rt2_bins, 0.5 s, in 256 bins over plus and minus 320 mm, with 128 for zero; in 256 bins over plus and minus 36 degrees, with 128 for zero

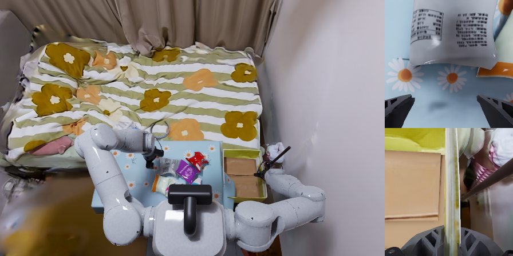R 373 -435 -59, 43 -1 -90, -2 -100 0, 8. L 386 225 86, 0 -5 -100, -100 1 -1, 61. Camera -102 -13 1311, 50 1 -86, 2 -100 0

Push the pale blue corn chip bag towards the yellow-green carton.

0 128 128 128 128 128 128 255 128 128 118 128 128 128 53
